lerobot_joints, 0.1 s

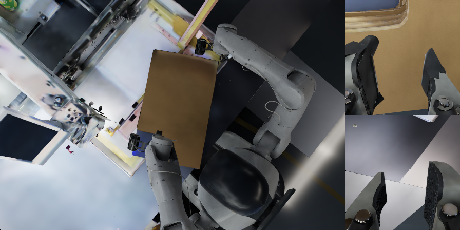R joints -101 61 91 -87 44 -24 75, 392 -437 217, -7 -15 -99, 48 -87 10, 32. L joints -81 -86 57 -106 -129 46 -25, 373 68 218, 17 -3 -98, 47 -87 11, 32. Camera 349 -16 1540, 3 -4 -100, -77 -64 0
{"right_j1.pos": -101.4, "right_j2.pos": 61.1, "right_j3.pos": 90.7, "right_j4.pos": -87.1, "right_j5.pos": 44.0, "right_j6.pos": -24.3, "right_j7.pos": 75.4, "right_grip.pos": 27, "left_j1.pos": -81.2, "left_j2.pos": -86.2, "left_j3.pos": 57.0, "left_j4.pos": -106.1, "left_j5.pos": -128.8, "left_j6.pos": 46.5, "left_j7.pos": -24.6, "left_grip.pos": 27}

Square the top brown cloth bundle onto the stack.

{"done": true}
